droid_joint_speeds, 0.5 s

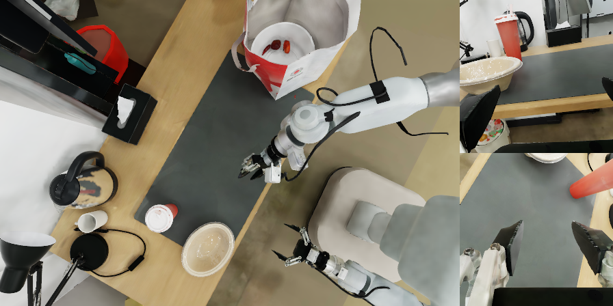R joints 58 69 -101 79 60 8 -32, 614 71 196, 26 67 -70, 79 27 55, 49. L joints 103 -86 -31 -131 0 0 -1, 412 215 98, 100 -3 -5, -4 -100 -8, 98. Camera 673 62 1063, 3 -5 -100, -90 -44 0

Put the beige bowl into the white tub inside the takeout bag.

[-0.18, 0.17, 0.12, 0.03, -0.29, -0.03, 0.24, 0.49, 0.00, 0.00, 0.00, 0.00, 0.00, 0.00, 0.00, 0.00]
